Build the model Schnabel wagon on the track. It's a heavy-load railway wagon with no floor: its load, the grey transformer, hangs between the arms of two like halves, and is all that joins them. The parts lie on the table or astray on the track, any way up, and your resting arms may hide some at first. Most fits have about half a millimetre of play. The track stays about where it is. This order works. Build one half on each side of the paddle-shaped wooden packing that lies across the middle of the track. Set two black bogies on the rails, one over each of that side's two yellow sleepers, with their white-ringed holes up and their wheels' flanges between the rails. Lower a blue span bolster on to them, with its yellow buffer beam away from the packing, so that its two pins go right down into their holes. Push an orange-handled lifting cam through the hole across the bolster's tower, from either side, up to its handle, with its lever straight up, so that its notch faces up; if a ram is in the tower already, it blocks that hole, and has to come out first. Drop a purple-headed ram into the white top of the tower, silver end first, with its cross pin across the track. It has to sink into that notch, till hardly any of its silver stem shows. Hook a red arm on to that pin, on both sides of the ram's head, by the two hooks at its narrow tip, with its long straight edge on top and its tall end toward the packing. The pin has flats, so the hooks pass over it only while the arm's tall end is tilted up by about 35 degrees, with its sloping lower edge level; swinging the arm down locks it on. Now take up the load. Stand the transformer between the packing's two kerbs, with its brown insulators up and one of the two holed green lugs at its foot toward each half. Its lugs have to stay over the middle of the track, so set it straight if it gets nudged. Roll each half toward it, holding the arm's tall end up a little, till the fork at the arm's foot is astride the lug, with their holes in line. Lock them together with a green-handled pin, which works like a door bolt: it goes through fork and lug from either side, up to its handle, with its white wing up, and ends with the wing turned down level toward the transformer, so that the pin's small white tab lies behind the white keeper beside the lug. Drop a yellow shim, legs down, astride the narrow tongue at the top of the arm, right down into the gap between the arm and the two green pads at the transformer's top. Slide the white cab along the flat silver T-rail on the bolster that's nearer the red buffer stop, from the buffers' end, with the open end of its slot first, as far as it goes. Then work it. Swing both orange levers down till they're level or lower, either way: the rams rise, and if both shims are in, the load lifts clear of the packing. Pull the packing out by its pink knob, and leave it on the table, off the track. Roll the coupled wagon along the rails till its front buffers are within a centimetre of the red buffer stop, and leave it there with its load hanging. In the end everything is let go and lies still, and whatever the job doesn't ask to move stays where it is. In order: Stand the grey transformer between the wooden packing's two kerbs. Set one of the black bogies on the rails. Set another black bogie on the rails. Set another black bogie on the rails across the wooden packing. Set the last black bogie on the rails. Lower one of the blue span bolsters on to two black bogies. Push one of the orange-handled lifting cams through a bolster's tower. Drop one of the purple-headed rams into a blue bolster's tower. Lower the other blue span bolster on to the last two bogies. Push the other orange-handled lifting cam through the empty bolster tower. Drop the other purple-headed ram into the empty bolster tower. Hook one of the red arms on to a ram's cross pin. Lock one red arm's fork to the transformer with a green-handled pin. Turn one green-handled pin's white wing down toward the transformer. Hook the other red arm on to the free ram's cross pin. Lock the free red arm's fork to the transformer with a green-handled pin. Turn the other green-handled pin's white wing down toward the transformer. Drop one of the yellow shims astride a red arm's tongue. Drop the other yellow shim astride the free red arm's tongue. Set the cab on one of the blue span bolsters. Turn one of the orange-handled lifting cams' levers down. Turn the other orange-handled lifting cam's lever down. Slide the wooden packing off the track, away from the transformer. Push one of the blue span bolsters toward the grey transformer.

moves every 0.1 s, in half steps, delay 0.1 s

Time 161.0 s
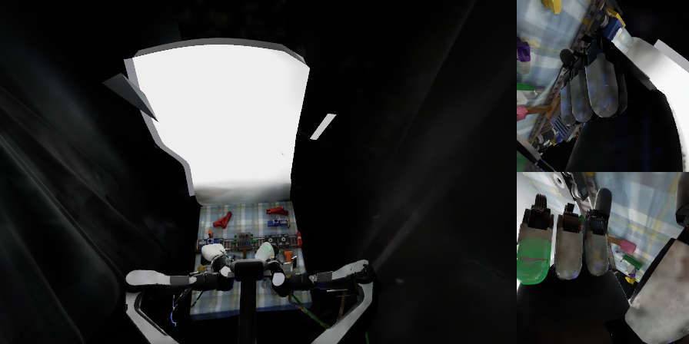C550 R508787361492600495550500414069 L445785357525596511458500591068

L503514501
L503508501
L501504502
hold
hold
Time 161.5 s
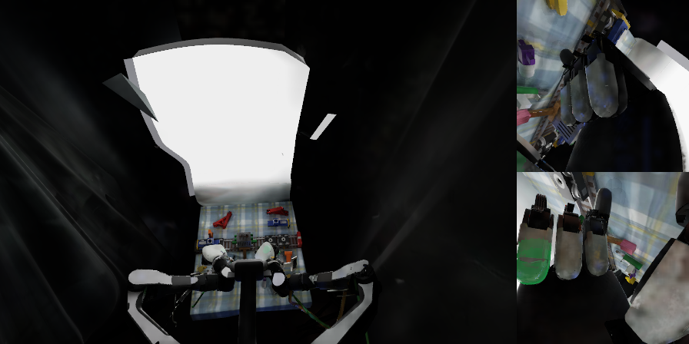C550 R508787361492600495550500414068 L445786357524596511458500591068

hold
L496452497501502502500
L490402494502506504500
L483370497511514504509
L474370497514520506509
L465396488515526508515
L462416486516530510514
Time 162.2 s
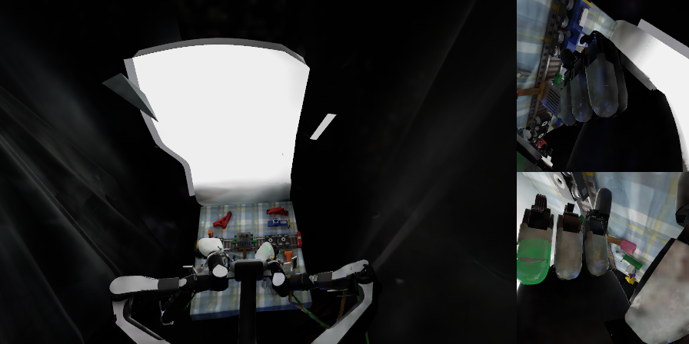C550 R508787361492600495550500414068 L441762356519597514473492596072

L453442481515532513520
L451458478515532513516
L452476479511524513514
L456492479504512509510
L465498484503508505507
